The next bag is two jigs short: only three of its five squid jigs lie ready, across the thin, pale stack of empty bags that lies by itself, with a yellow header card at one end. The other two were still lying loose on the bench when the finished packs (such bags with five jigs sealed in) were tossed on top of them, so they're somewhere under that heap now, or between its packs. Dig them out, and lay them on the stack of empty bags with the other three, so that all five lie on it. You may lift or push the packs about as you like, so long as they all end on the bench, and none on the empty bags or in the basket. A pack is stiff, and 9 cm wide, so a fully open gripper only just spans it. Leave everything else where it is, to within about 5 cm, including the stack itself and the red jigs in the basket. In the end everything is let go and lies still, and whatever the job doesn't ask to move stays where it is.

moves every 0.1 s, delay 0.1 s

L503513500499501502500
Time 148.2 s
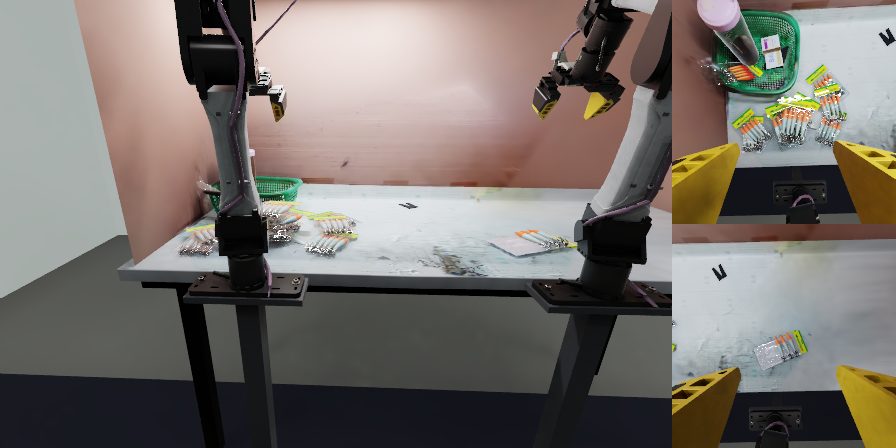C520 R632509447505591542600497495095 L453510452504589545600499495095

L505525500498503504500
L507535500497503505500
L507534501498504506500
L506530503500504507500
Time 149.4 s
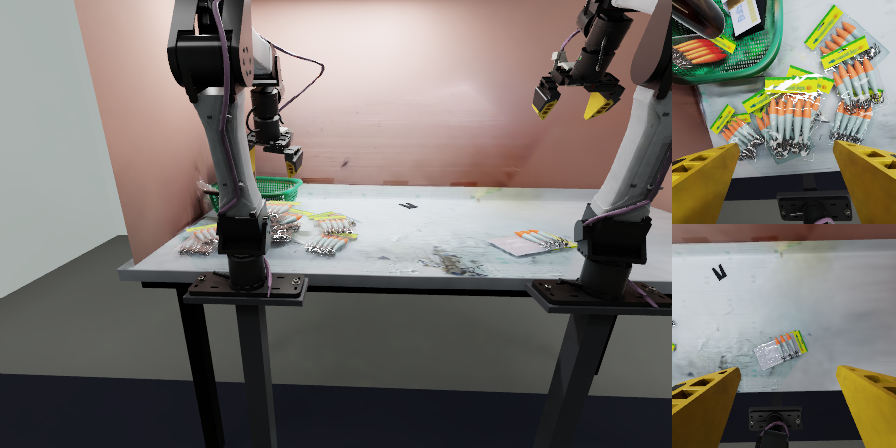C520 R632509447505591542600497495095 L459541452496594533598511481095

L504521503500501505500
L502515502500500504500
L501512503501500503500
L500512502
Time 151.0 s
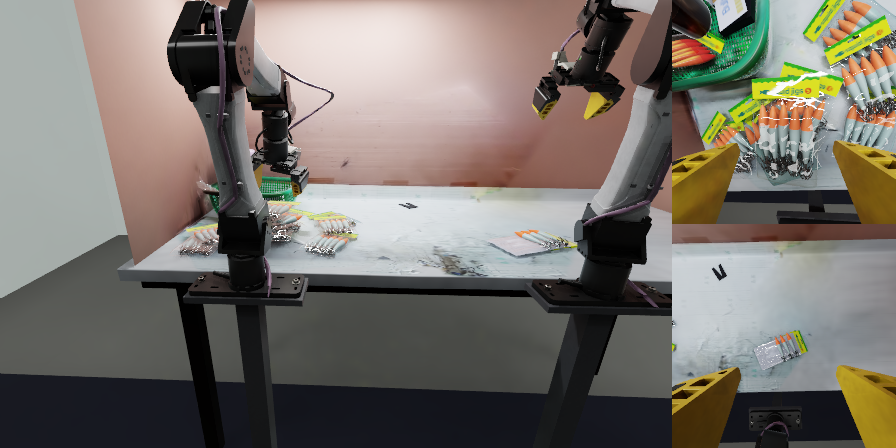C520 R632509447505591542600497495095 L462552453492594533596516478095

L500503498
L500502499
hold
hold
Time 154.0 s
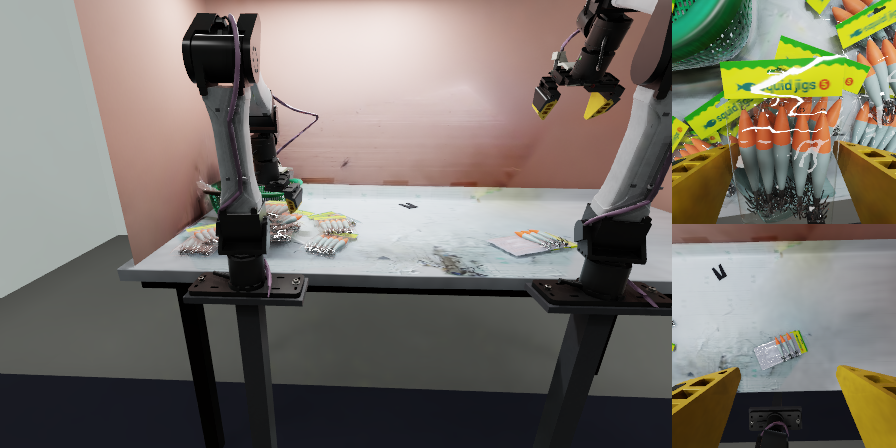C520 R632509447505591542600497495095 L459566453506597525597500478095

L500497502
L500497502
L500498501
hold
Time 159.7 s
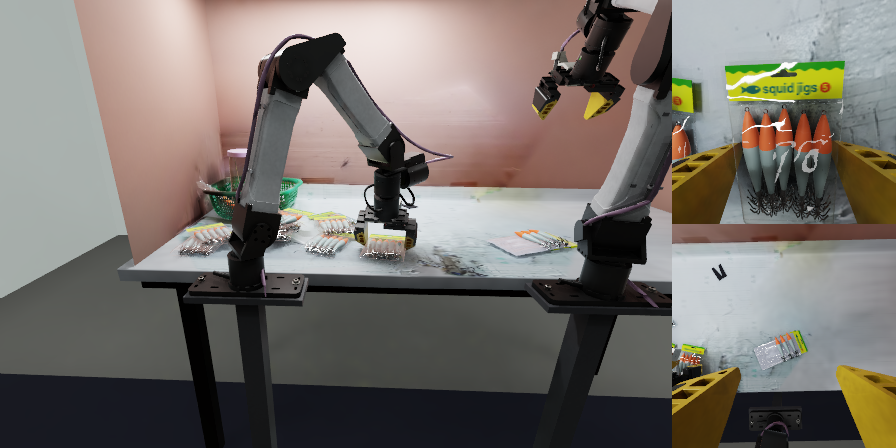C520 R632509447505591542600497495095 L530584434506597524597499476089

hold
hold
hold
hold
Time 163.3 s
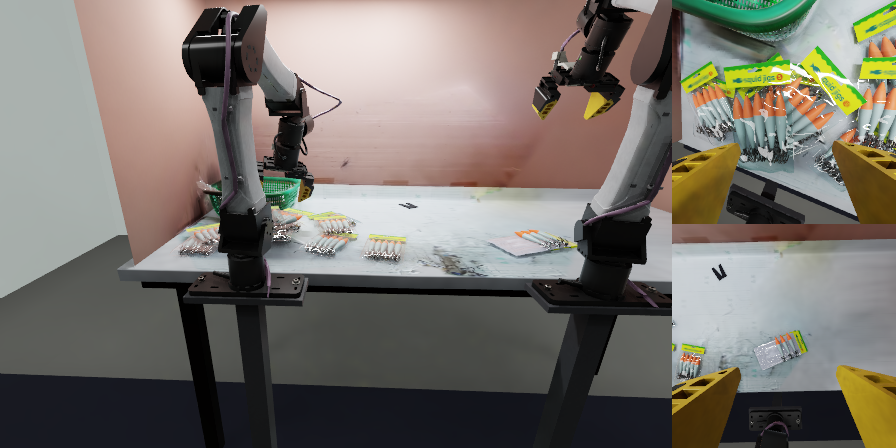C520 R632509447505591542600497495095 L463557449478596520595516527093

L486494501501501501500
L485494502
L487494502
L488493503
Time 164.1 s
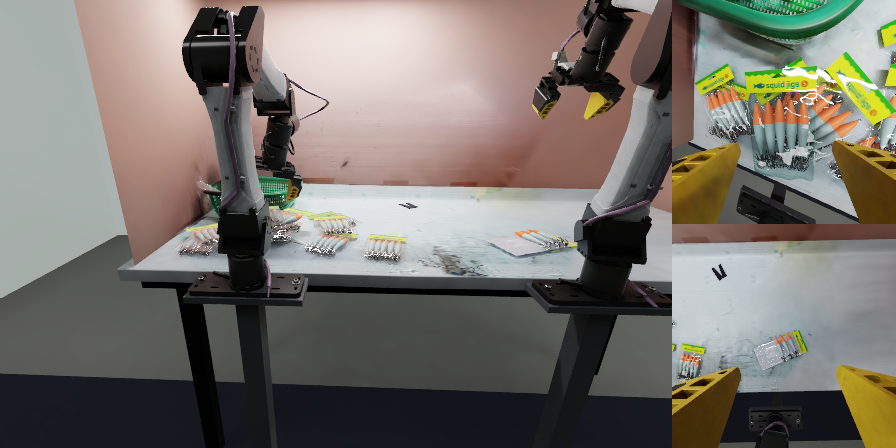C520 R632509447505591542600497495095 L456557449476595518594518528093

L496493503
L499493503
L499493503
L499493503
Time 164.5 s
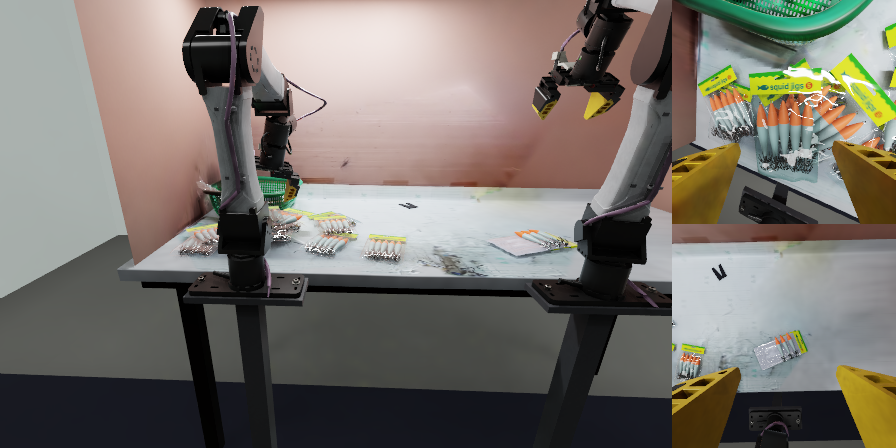C520 R632509447505591542600497495095 L455557449476595518594519528093

L499493503
L500494503
L501494503
L501495503
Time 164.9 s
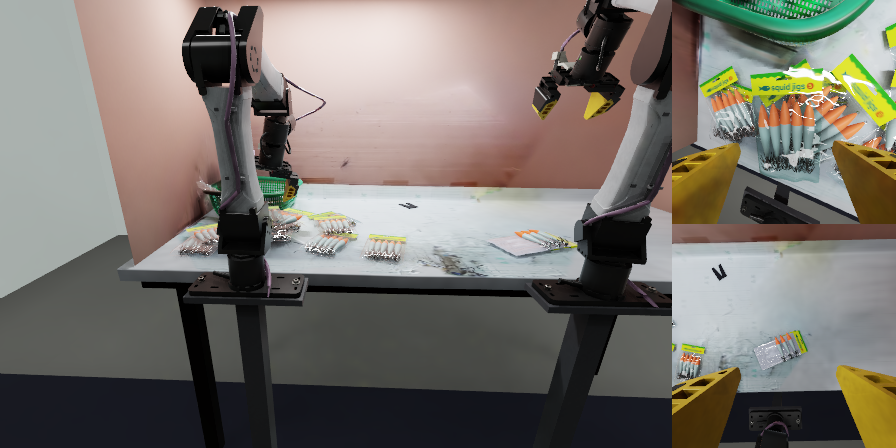C520 R632509447505591542600497495095 L454556450476595519594519527093

L501497502
L501499501
hold
hold
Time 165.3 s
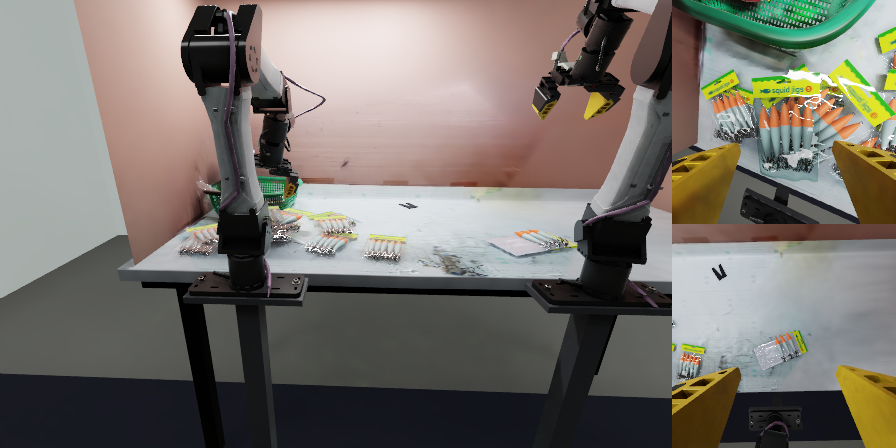C520 R632509447505591542600497495095 L455555450476595520595518527093

hold
hold
L500507500
L499515500
L499522499499499500500
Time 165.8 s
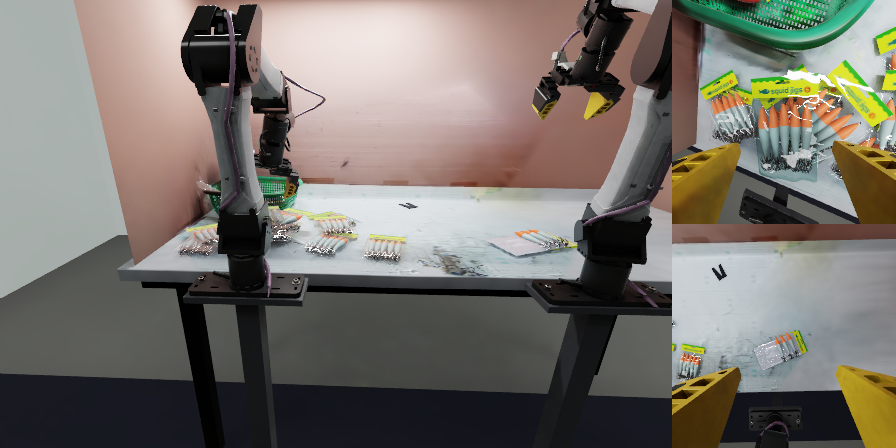C520 R632509447505591542600497495095 L455555451477595521595517527093

L498529497
L499524496
L499523497
L499522497
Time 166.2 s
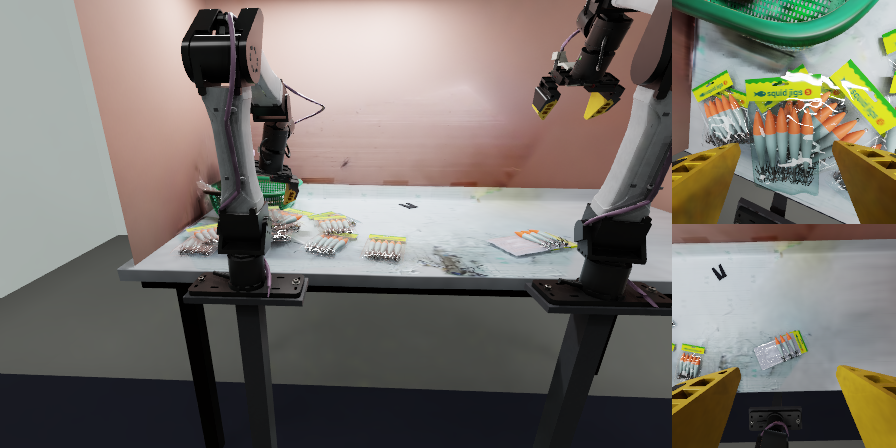C520 R632509447505591542600497495095 L454560451477595523595516528093

L498522495497499500500
L496522494496499500500
L495519493496500499500
L495517493497500498500
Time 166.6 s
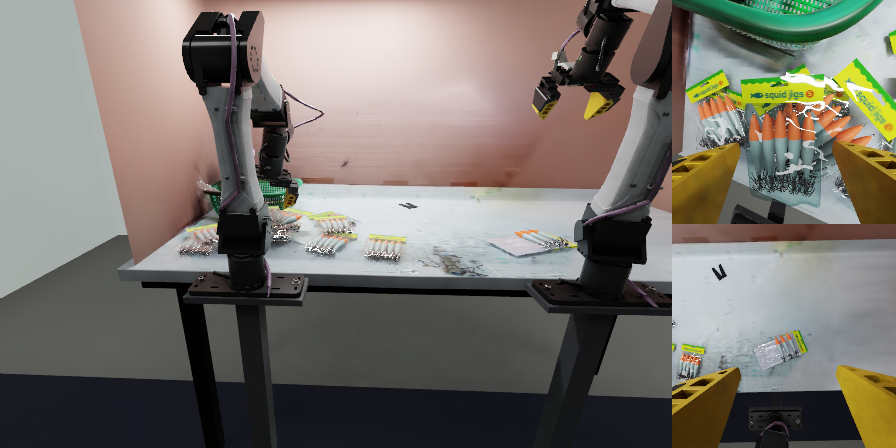C520 R632509447505591542600497495095 L454562451477595523594516529093

L496516493497501496500
L497516492498501494500
L499514494499501492500
L500513494500501491500
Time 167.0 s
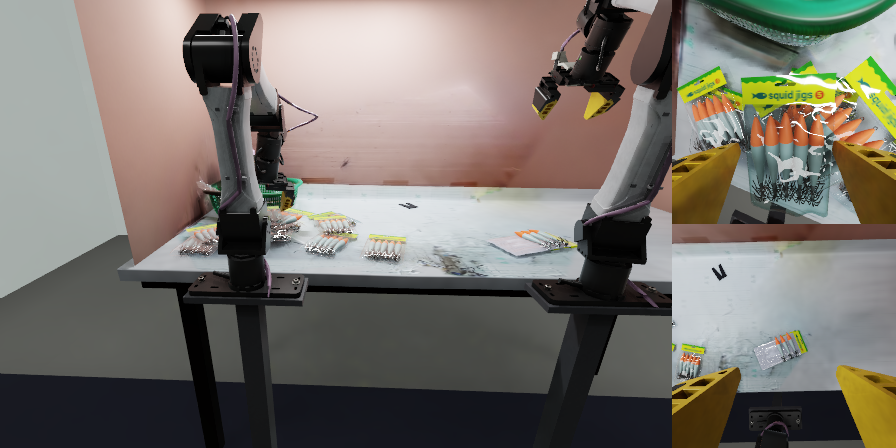C520 R632509447505591542600497495095 L452565451481595523595512530093

L502511495501502490500
L503511495501502490500
L503510495500502493500
L504509495499502495500
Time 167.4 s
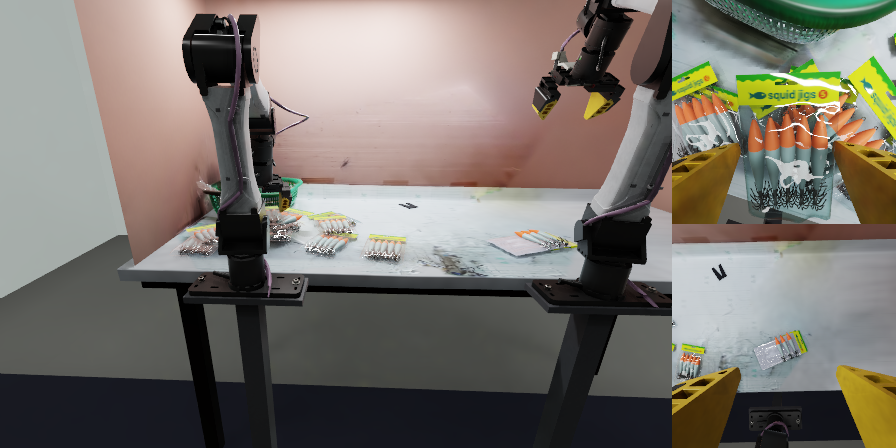C520 R632509447505591542600497495095 L451567451490596526595501530093

L504508495499502497500
L503507494
L502507493
L501507493
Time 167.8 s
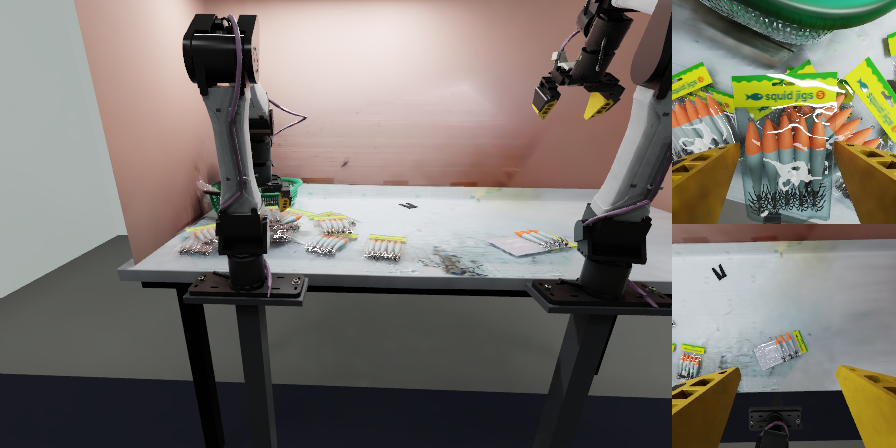C520 R632509447505591542600497495095 L452568451492596526596500529093

L501506495
L500504497
hold
hold
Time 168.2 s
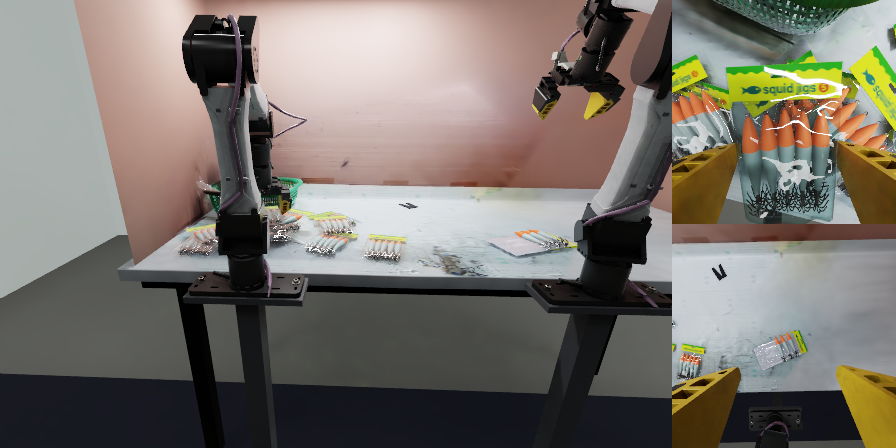C520 R632509447505591542600497495095 L452569450493597525596500529093

hold
hold
L500500500499500500460
L500500500499500500460
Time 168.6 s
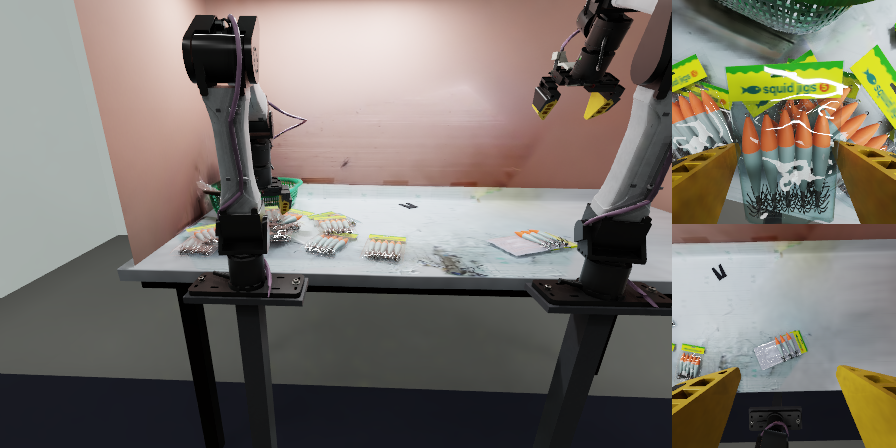C520 R632509447505591542600497495095 L452569449493597525596500529091

L500500500499500500460
L500500500499500501460
L500500500499500501460
L502487500
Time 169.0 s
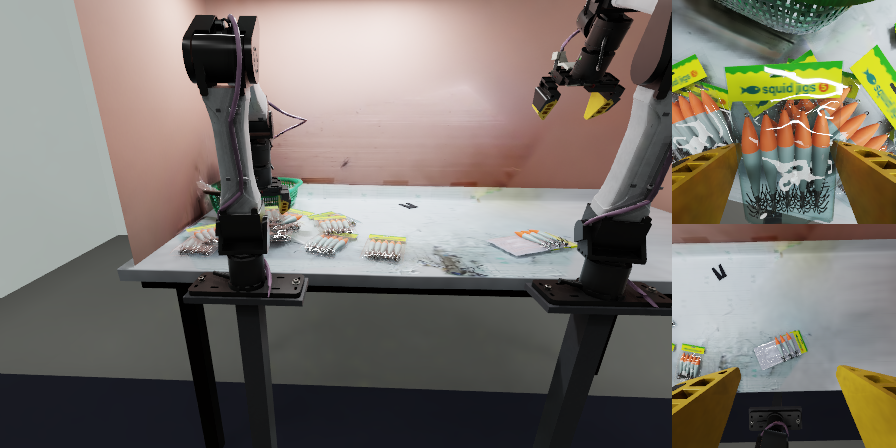C520 R632509447505591542600497495095 L452569450493597525596499529089

L503473499499501500490
L514469497500502500490
L526471496501503500490
L538482490501504500490
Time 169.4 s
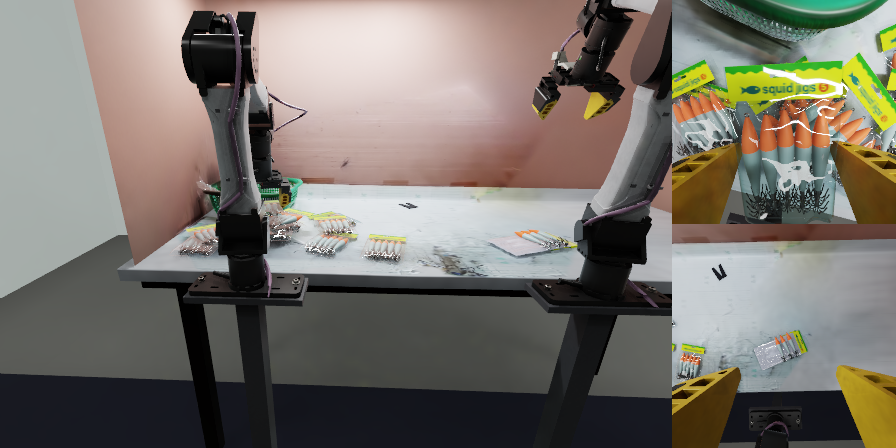C520 R632509447505591542600497495095 L454564450494597525596499526089

L540490488500502500490
L538493489500500501490
L536495489500499501490
L535496490501498502490
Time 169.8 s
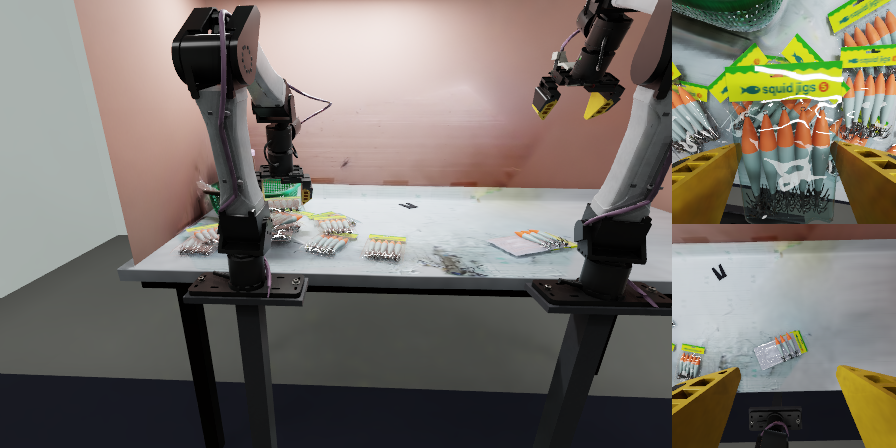C520 R632509447505591542600497495095 L468561447497597524598498518089

L535495491502498502490
L535495492502498502490
L535495493502498501490
L535495494502497501490
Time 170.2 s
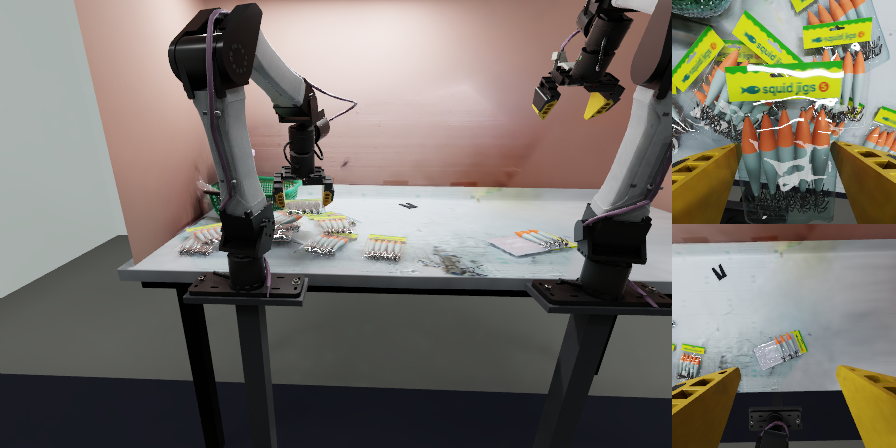C520 R632509447505591542600497495095 L482561443498597524599499512089

L536496495502497501490
L536496495502498502490
L536497495502498502490
L536496496502498502490
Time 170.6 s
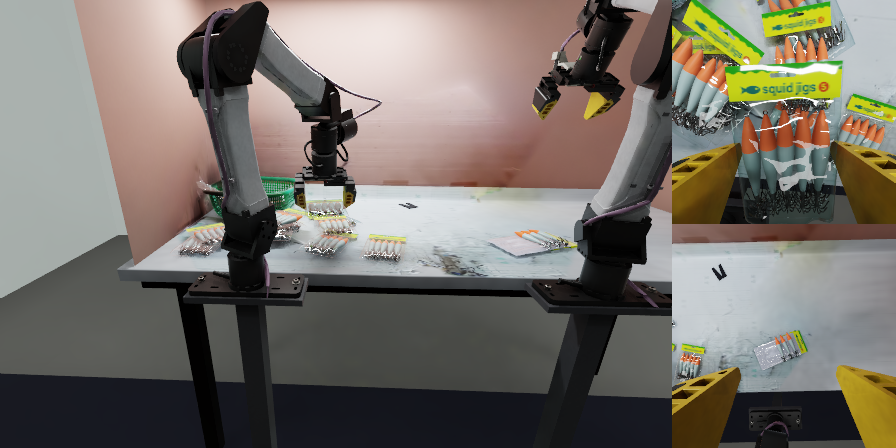C520 R632509447505591542600497495095 L496561440500597524600498508089

L536497495502498502490
L537497495502498502490
L537497495502498502490
L537497495503499502490
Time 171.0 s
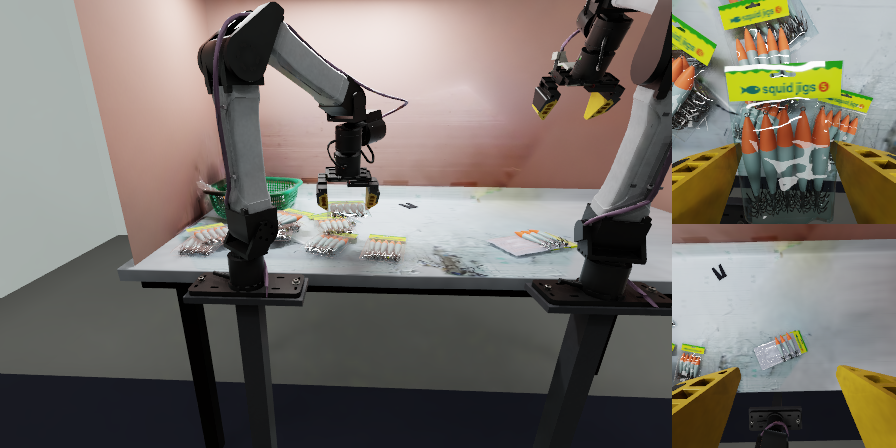C520 R632509447505591542600497495095 L510561438501597524600498504089

L536497495503499502490
L536498494503499502490
L536499495502499502490
L531510496502500502490
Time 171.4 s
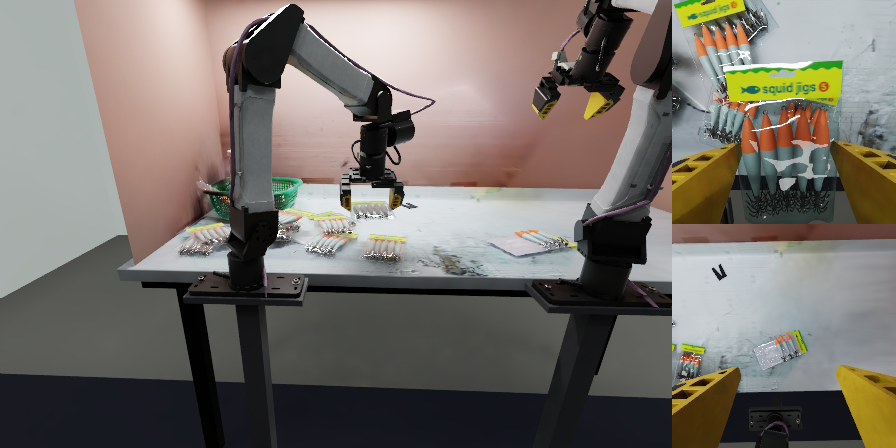C520 R632509447505591542600497495095 L524561435502597525600498500089

L525520497502500502490
L513529499503500502490
L507530502503500501490
L502528503504500501490
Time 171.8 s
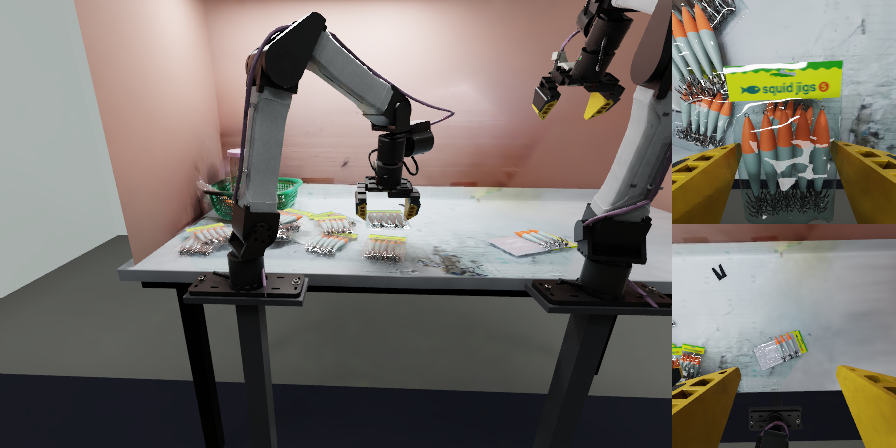C520 R632509447505591542600497495095 L529567433501597523600499498089

L501519504504500501490
L502516504504500501490
L502515504503500501490
L500517503503500502490
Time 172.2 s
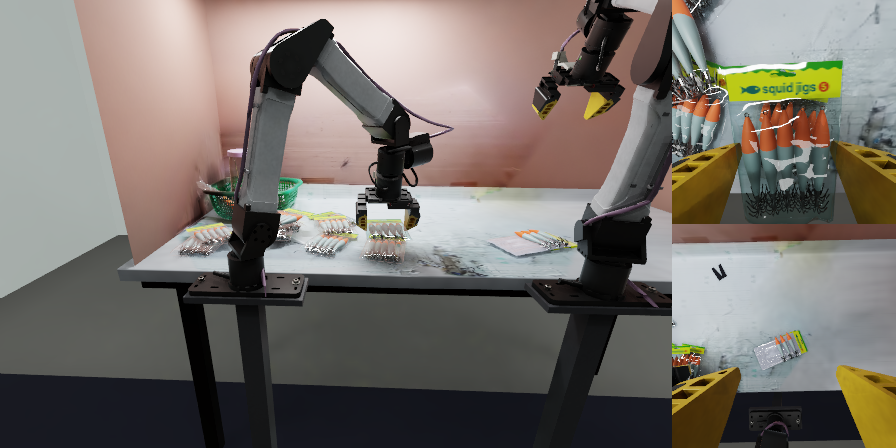C520 R632509447505591542600497495095 L530572434502597524600498498089

L498517501502500502490
L497515501502500502490
L498513501503500502490
L499513502503500502490
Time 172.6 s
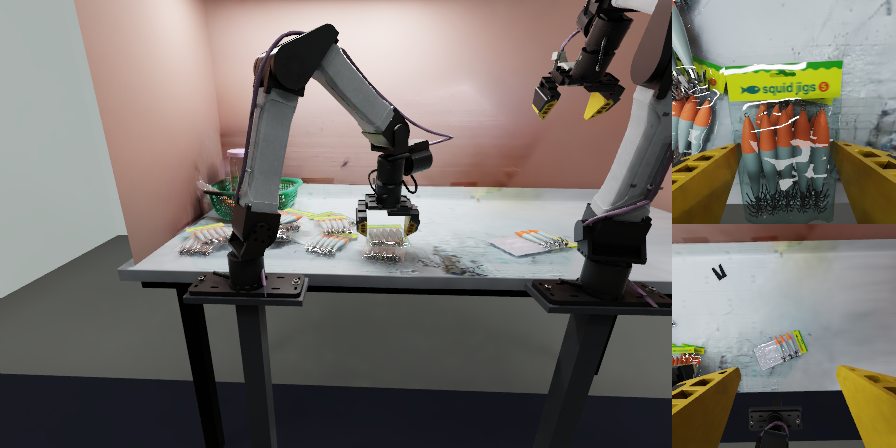C520 R632509447505591542600497495095 L530576434503597524600498498089

L498513501502500503490
L498511501502500503490
L497508501502500503490
L497506501502500503490
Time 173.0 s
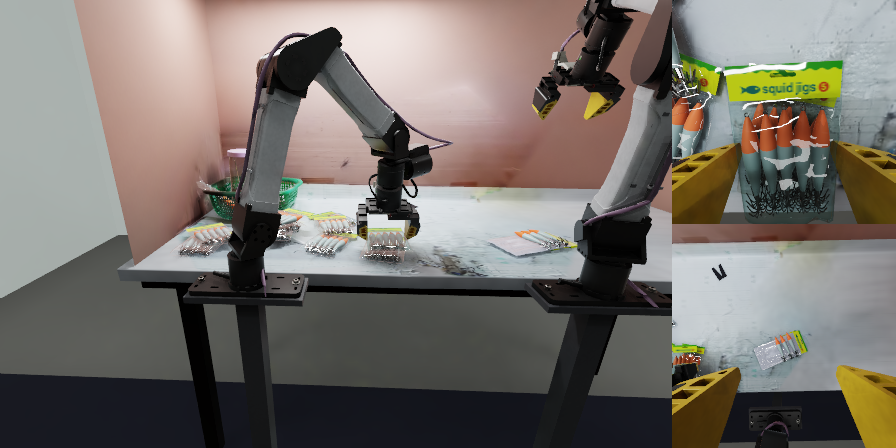C520 R632509447505591542600497495095 L530578434503597524600497498089

L496505500502500503490
L496505500502500503490
L496505500502500503490
L496504500502500503490
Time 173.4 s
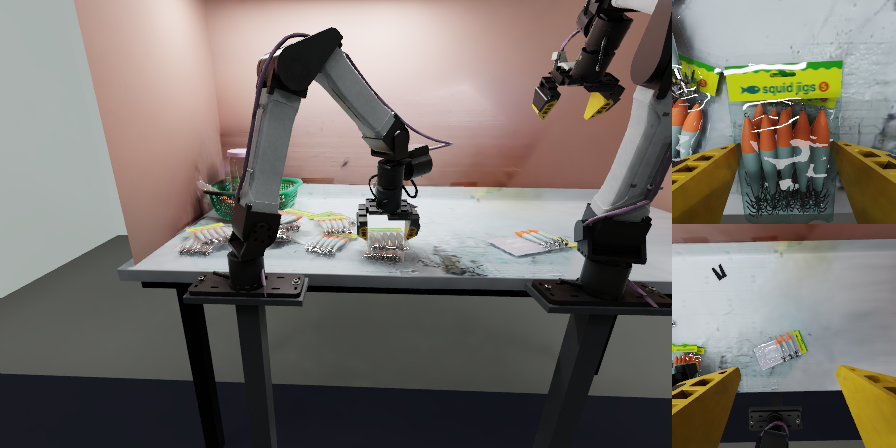C520 R632509447505591542600497495095 L530579434503597525600498498089

L498503500
hold
hold
hold
